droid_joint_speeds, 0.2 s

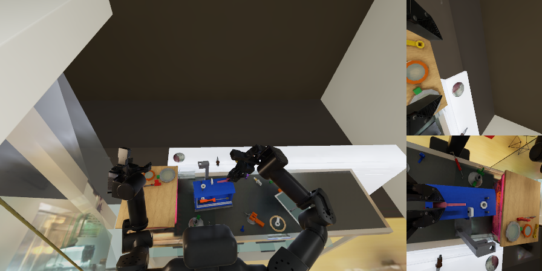R joints -78 -52 61 -99 -18 39 87, 484 -158 225, -6 50 -87, 99 11 0, 12. L joints -39 10 7 -111 -68 79 -94, 592 324 251, 79 -25 -56, -29 -96 2, 103. Camera -85 24 1179, 68 -4 -73, -3 -100 2

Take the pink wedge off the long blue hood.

[0.25, -0.69, -0.12, -1.11, -0.29, 0.15, -0.23, 1.00, 0.00, 0.00, 0.00, 0.00, 0.00, 0.00, 0.00, 0.00]
